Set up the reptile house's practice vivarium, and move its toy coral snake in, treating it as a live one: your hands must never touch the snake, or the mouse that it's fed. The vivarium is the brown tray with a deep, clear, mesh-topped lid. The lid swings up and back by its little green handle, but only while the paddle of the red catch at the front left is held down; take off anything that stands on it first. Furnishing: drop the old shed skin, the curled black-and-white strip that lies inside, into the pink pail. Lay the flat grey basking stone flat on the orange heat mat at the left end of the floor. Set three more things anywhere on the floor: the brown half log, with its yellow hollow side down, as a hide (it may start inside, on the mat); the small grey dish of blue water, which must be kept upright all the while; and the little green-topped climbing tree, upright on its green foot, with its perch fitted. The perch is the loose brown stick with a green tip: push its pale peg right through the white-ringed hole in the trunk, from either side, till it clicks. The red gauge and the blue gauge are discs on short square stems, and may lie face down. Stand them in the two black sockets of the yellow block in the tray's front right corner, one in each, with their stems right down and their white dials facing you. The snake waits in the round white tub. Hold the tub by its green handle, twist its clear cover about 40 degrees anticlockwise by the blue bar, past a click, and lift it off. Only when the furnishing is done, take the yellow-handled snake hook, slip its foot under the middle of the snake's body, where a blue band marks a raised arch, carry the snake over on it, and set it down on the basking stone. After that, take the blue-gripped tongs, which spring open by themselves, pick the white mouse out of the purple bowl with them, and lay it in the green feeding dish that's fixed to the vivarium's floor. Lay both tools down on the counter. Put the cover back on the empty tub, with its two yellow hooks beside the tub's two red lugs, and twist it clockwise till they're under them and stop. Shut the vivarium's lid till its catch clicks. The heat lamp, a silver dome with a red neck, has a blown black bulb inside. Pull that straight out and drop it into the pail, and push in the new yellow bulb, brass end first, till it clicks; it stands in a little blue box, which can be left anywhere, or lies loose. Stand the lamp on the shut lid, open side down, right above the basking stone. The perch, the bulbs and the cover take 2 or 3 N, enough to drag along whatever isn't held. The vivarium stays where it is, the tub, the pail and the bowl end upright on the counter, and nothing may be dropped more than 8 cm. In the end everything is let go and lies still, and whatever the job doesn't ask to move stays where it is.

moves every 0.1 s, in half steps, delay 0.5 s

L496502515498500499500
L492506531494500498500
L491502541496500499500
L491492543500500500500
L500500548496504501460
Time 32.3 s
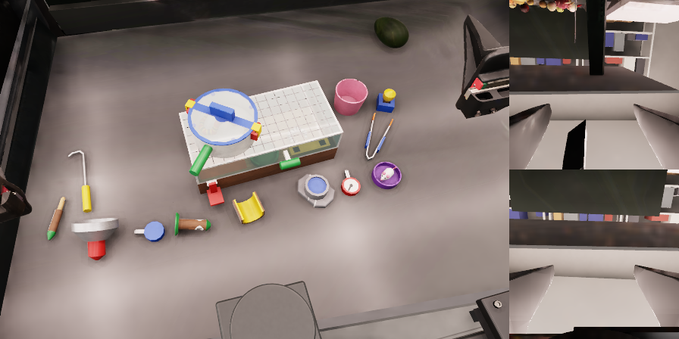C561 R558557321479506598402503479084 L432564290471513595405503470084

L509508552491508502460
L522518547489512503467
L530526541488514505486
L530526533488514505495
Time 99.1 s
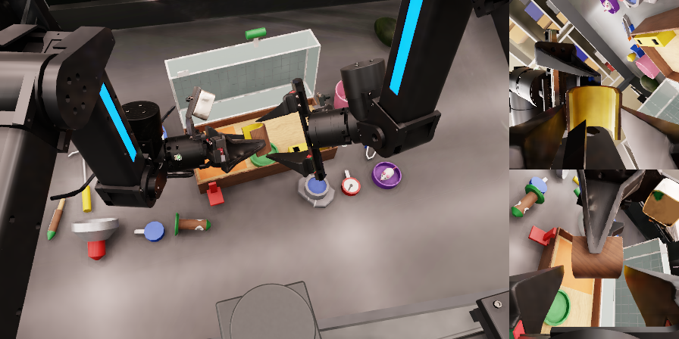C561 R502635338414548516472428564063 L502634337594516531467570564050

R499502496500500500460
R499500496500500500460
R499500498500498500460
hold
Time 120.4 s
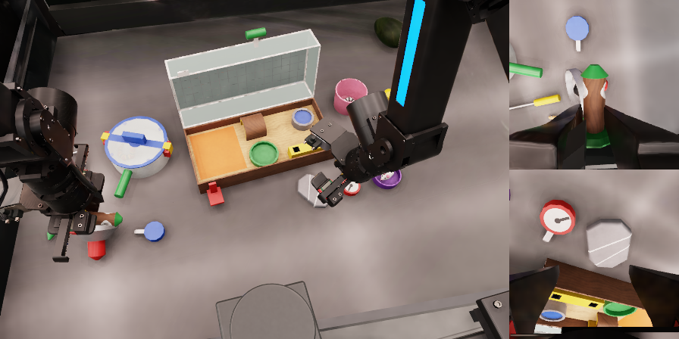C561 R536665334474593526428499431073 L436640303492600501502502400020

R502524501
R501520502
R502512501
R502508499
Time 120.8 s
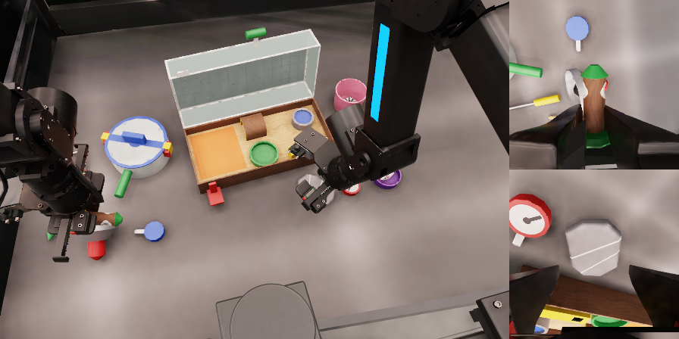C561 R530671334473593525428498430073 L436640303492600501502502400020

R502504499501502498460
R504504499501502498460
R504504499501502498460
R502504499501502498460
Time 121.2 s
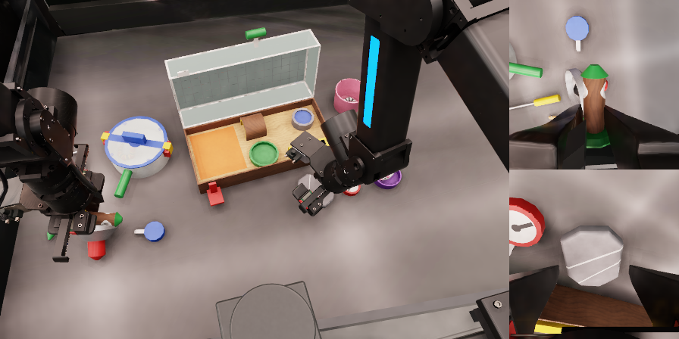C561 R530675334473593525429498430073 L436640303492600501502502400020

R502504499501502498460
R502504499501500498460
R502490499
R501478498
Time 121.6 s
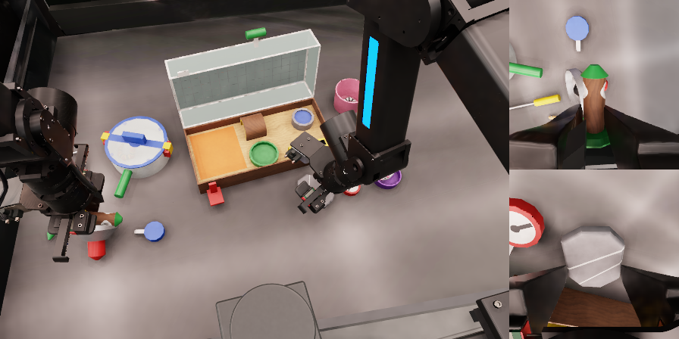C561 R530675334473593525428498430056 L436640303492600501502502400020

R501458498
R496440507
R496458507
R497482503
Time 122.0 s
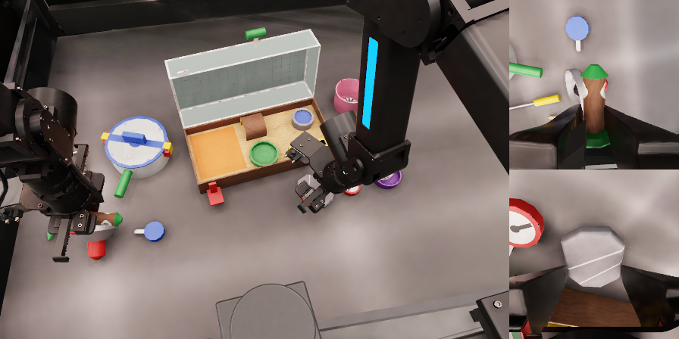C561 R530675334474593525428498431056 L436640303492600501502502400020

hold
hold
R499496504
R499496504
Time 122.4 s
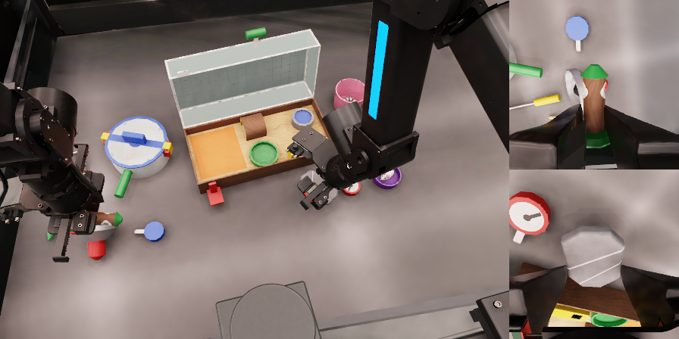C561 R530669334475593525428499431056 L436640303492600501502502400020

R497496503
R497496503
R499498502
hold
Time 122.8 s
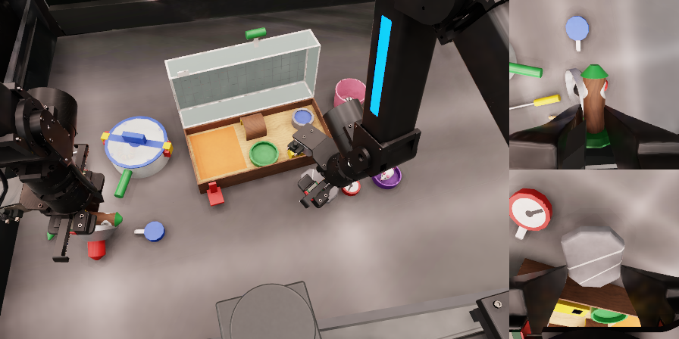C561 R530668334475594525428499431056 L436640303492600501502502400020

hold
hold
hold
R487476488
R474452474
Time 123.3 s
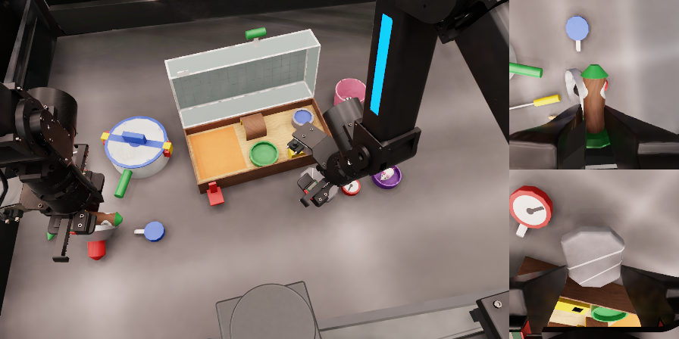C561 R530667334475594525428499431056 L436640303492600501502502400020

R465438468
R480462480
R472472490501502498490
R456468494
R436458493
R434472507502500501490
R435490518
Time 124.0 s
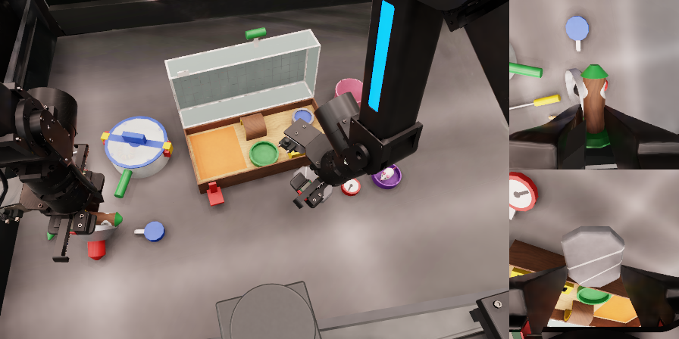C561 R525659330473593525429499429056 L436640303492600501502502400020

R434498524
R461502512
R463508513499502496490
R454510523
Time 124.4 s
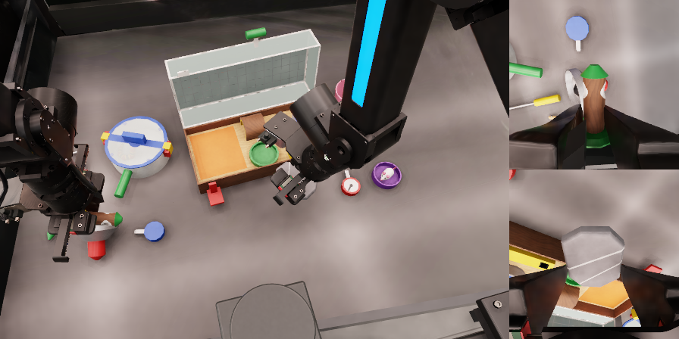C561 R515652329473593525430499428056 L436640303492600501502502400020

R435508534501500498490
R459508520
R469516523
R462522533
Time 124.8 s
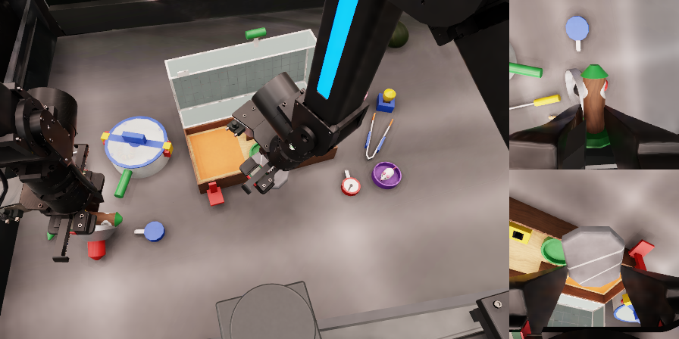C561 R504651333472593525431499428056 L436640303492600501502502400020

R446520546501500496490
R466514528
R472520528
R467528539
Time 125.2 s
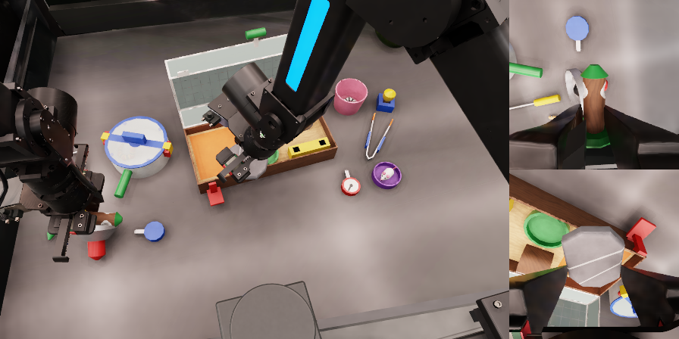C561 R494652339472593526431499427056 L436640303492600501502502400020

R460528547
R472544534
R486562521
R500564508
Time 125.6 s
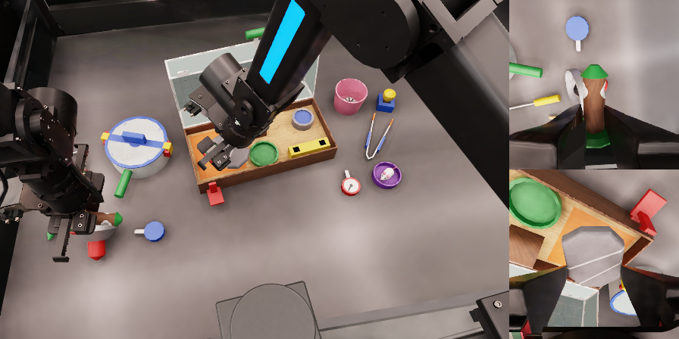C561 R485654346472593525432499427056 L436640303492600501502502400020

R504552501
R501532504
R500522506
R500514506
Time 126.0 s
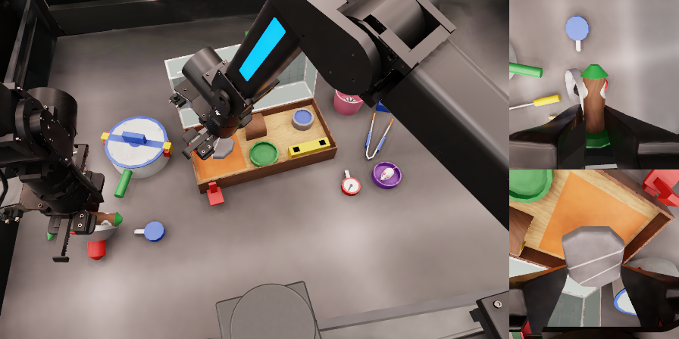C561 R478660353472593525432499427056 L436640303492600501502502400020

R501508504
R501506504504500499514
R501504504504500499510
R501504502502500499508
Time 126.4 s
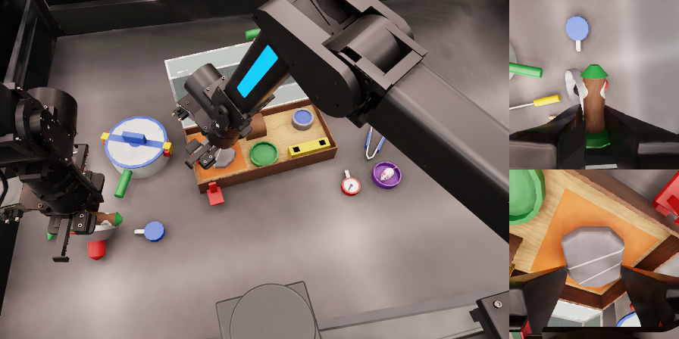C561 R478668353473593524432499427056 L436640303492600501502502400020

R504506501
R504506501
R502506499
R508476494
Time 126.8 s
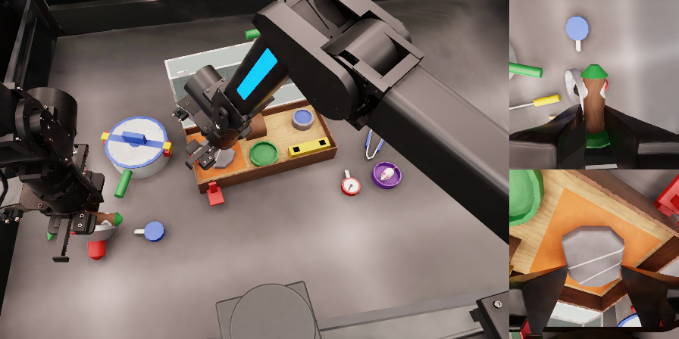C561 R478669354473593524432499427056 L436640303492600501502502400020

R511444489
R520426493499502504472
R529422500500502506472
R542432499498502506484
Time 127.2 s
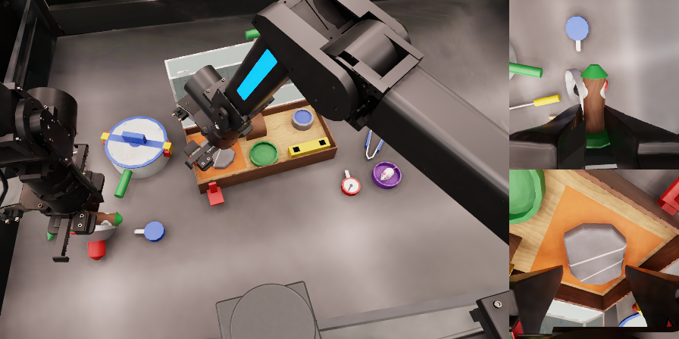C561 R478669354473593525432500427065 L436640303492600501502502400020

R525458498
R523456498498500506500
R535448493497500505500
R545436495497502505500
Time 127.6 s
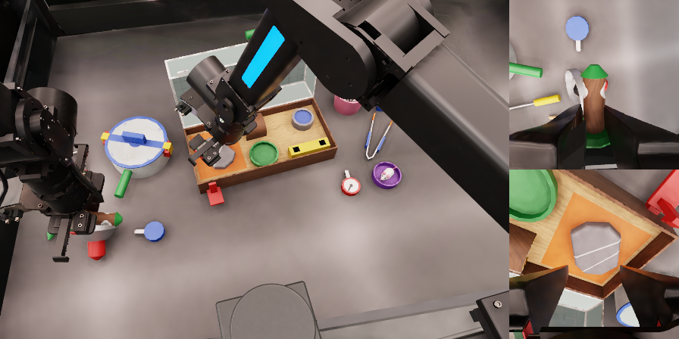C561 R481662352475594525432500427054 L436640303492600501502502400020

R527452501
R526456497497500505500
R538448491495500505500
R547436494497502505500
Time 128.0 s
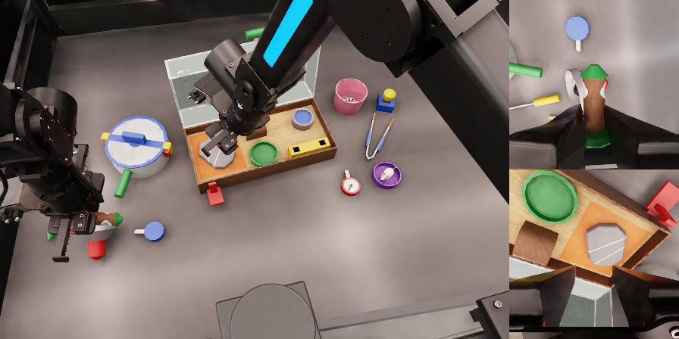C561 R489652350474594523430498428038 L436640303492600501502502400020

R530454496
R529458491497500503500
R539450488495500505500
R548436492495502505500
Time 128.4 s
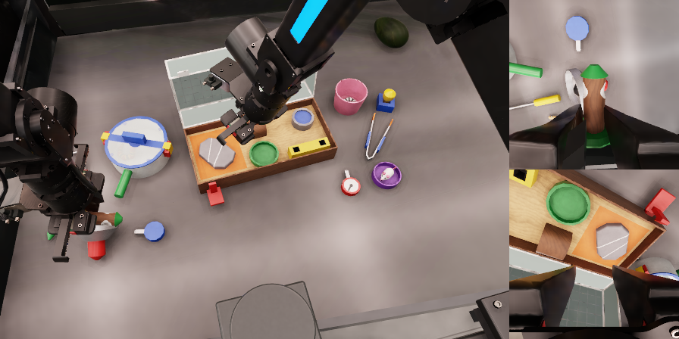C561 R496643349472594522429495429038 L436640303492600501502502400020

R530456496
R530458489495500503500
R539450486495500505500
R548436490495502505500
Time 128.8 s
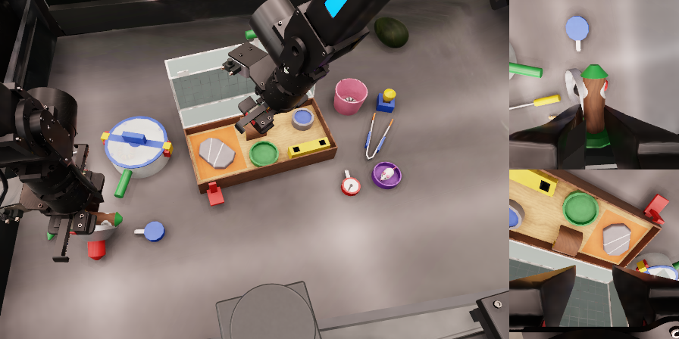C561 R503635348471593521429494430038 L436640303492600501502502400020

R531456494
R530460487495498505500
R540452484495500505500
R549438486495502505500
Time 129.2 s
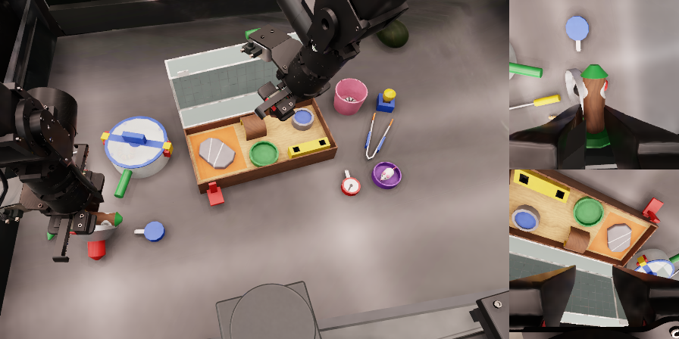C561 R511625347470593519427491432038 L436640303492600501502502400020

R530456489
R530468475487502509500
R538468460479506515500
R539470457474512520500 L525504509503506488490
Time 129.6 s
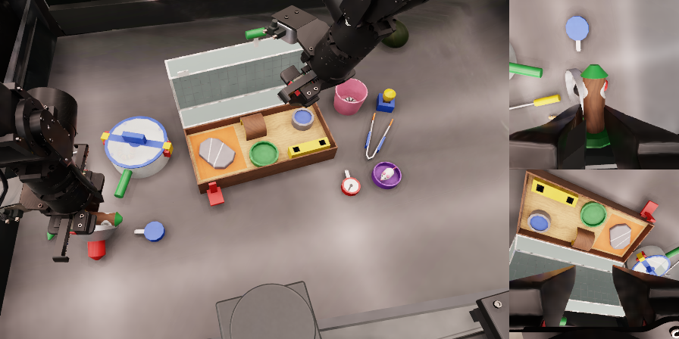C561 R519616346469593517427488433038 L436640303492600501502502400020

R526478455469516523500 L549508519507514475490
R517490451466516526500 L566510526509518465490
R516492448466518526500 L567510528510520463490
R509496453466518526500 L567510528510520463490
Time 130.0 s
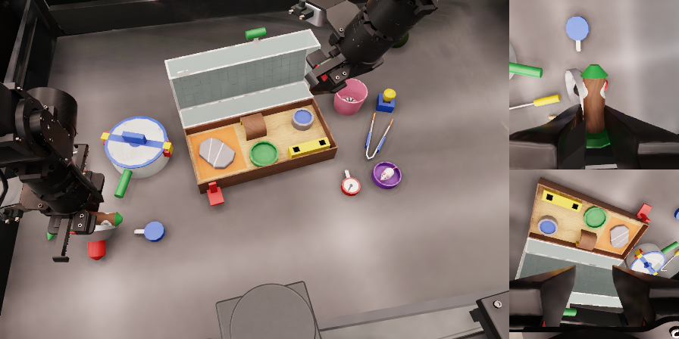C561 R525609344467593515426485435038 L436640303492600501502502400020

R501498459466518526500 L567510526512520464490
R473516462471514523500 L564508523511520466490
R451530460476512519500 L558506522510518470490
R448528470484508514500 L547504519509514475490
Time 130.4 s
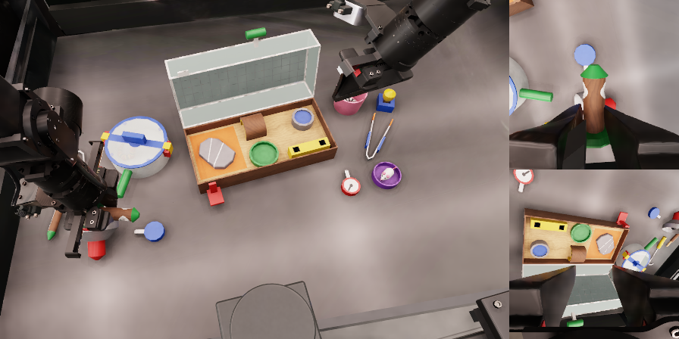C561 R532606337457590503423465447038 L443641305505600505497505400020

R444526485489508511500 L541502517506512477490
R438532492491508510500 L541504517506514477490
R430536490491506510500 L545504516507514475490
R453522496494506507500 L533502507505510483490
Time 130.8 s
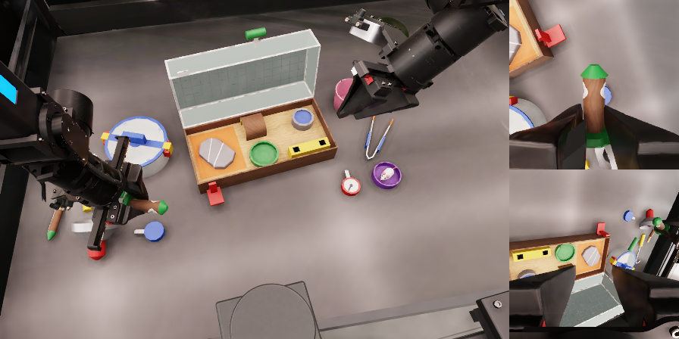C561 R531608328444582490424444466038 L456644310530595509486514402020

R453520496494506507500 L533500509505510483490
R443528495492506508500 L538502514508512479490
R430536492491504510500 L546504514507514475490
R451520497494504509500 L533502509505510483490
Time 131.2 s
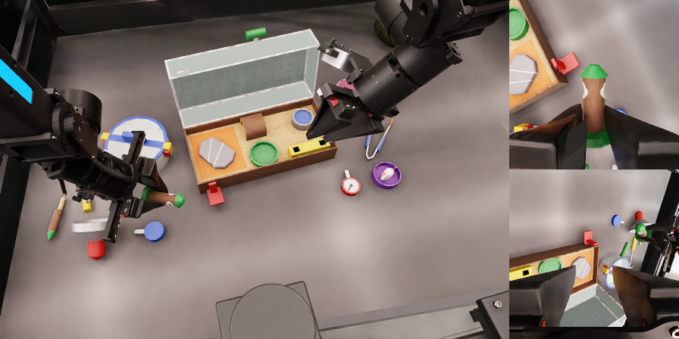C561 R522615325440579486426438473038 L462644314542590510482519404020

R451518499494506509500 L533500509505510483490
R447524498494506509500 L536500512505510481490
R442528491492504508500 L539500510506510479490
R452522495494504509500 L533500509505510481490
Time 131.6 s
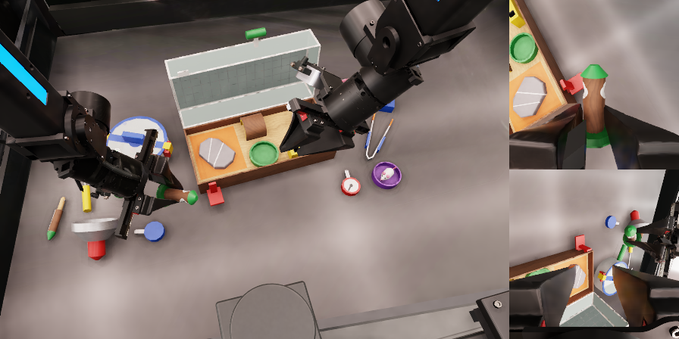C561 R511622323437576484427435478038 L469646316554584510478525406020

R471510500497504505500 L522498504504506486490
R478508498 L522498504503506488490
R478510498 L526500505504506486490
R476512496 L526500505504508486490
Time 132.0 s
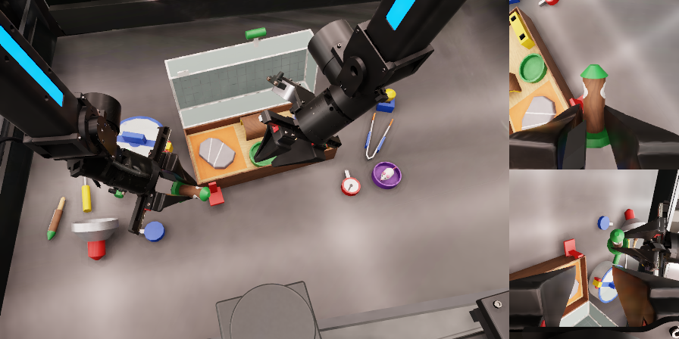C561 R502628322434573483429432483038 L475647318563577509476531408020

R482510497 L522498504504506486490
R485508500499500502500 L519496505503506488490
R488508499 L518498503503506488490
R486508498 L518498501503506490490
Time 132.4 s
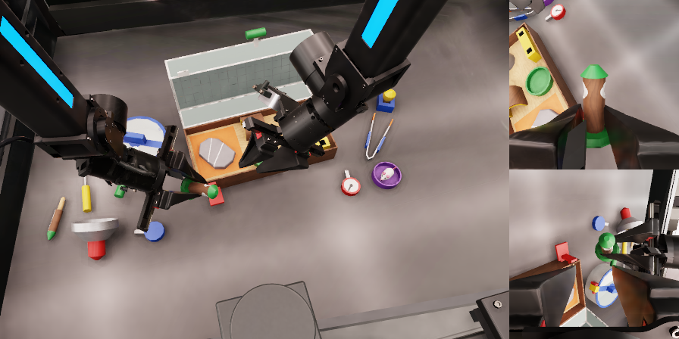C561 R497632321432571483430430485038 L478647320568573508475534409020

R486508498 L518498501501504490490
R488506499 L516498500501504490490
R494502500 L510496501500502492490
L507496498
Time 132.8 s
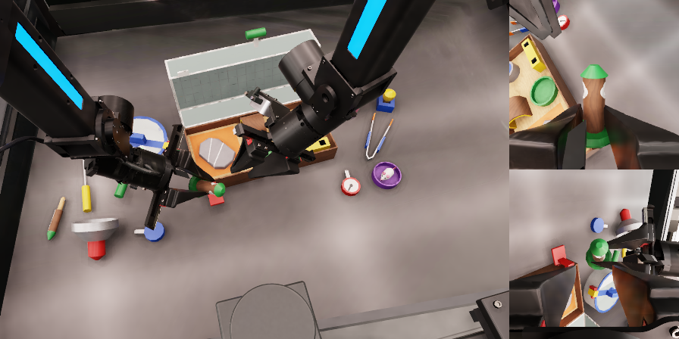C561 R494634320432571482430430486038 L481648321573568508474538411020

L505496497
L505496497
L505496497
L504498499
